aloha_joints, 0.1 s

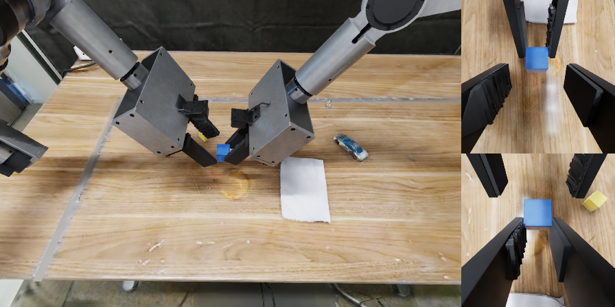R joints 72 70 -41 -81 145 42 -30, 591 -10 97, 1 51 -86, 100 -2 0, 24. L joints -30 67 -40 -94 -84 93 -1, 591 39 113, -2 -52 -85, -100 3 0, 57. Base. Head 0 54. Camera 338 -3 437, 59 0 -81, 1 -100 1
[-0.520, 1.170, -0.692, -1.646, -1.475, 1.631, -0.019, 0.79, 1.249, 1.230, -0.721, -1.406, 2.536, 0.735, -0.522, 0.34, 0.000, 0.000, 0.000, -0.001, 0.950]

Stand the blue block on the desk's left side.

[-0.515, 1.173, -0.689, -1.647, -1.469, 1.626, -0.020, 0.76, 1.249, 1.230, -0.721, -1.406, 2.536, 0.735, -0.522, 0.30, 0.000, 0.000, 0.000, 0.000, 0.948]
